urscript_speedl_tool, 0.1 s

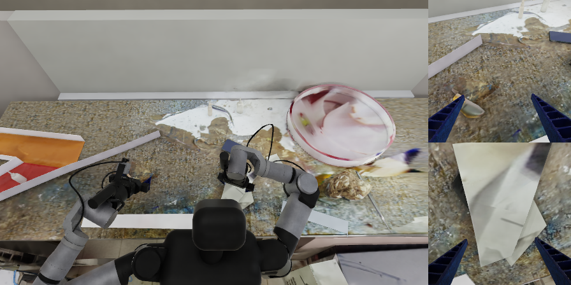R 106 1070 442, 6 99 12, 93 -1 -36, 103. L -324 939 441, 22 59 78, 96 0 -27, 103. Camera 1160, 0 84 55, 100 0 0

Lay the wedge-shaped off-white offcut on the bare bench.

speedl(in_tool([-0.028, -0.009, 0.009, -0.01, -0.12, 0.08]), a=5) # right
rq_move(0) # right
speedl(in_tool([0.000, 0.000, 0.000, 0.00, 0.00, 0.00]), a=5) # left
rq_move(0) # left
